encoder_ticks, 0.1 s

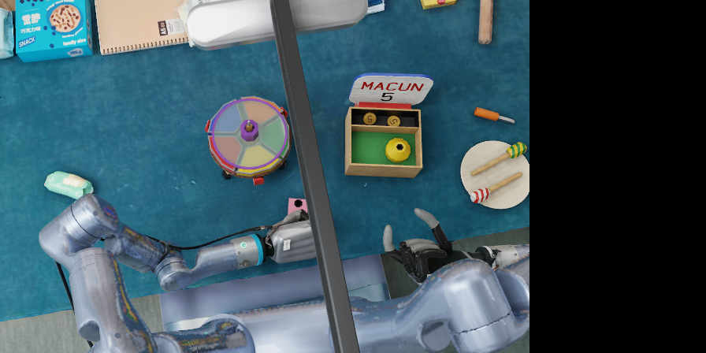R joints 15 -86 -14 -44 -154 115 -117, 175 -234 208, 91 39 13, -36 91 -22, 49, tips -11 96 127, -23 133 148, -29 85 92, -45 83 82, -60 78 70. L joints -64 -107 8 -88 89 48 81, 235 -61 23, 48 -11 -87, -22 -98 0, 39, tips -2 90 120, 16 123 145, 19 66 66, 34 65 59, 50 71 53. Camera -5 43 1221, 28 -4 -96, -15 -99 0
2217,1074,1886,1552,292,3359,712,49,-11,96,127,-23,133,148,-29,85,92,-45,83,82,-60,78,70,1319,830,2140,1049,3056,2598,2971,39,-2,90,120,16,123,145,19,66,66,34,65,59,50,71,53

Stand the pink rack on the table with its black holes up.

2210,1076,1907,1552,278,3355,716,56,-11,96,126,-23,133,147,-30,85,92,-45,83,82,-60,78,70,1322,819,2145,1070,3065,2604,2962,25,-2,90,120,16,122,145,19,66,66,34,65,59,50,71,53
